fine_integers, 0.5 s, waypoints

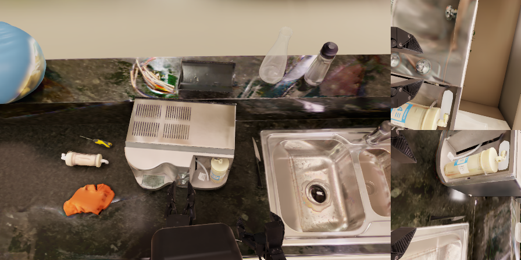R 268 -223 131, 80 13 -58, 14 -99 -1, 103. L 368 28 166, 100 -7 -1, -7 -98 19, 46. Camera 37 -3 1291, 44 -2 -90, -2 -100 1
26753,-22289,13137,-27206,-1882,-13948,10300,36849,2842,16569,21051,1247,20786,4648

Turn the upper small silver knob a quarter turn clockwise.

26753,-22289,13137,-27206,-1882,-13948,10300,38375,2487,16703,20948,995,20853,3816
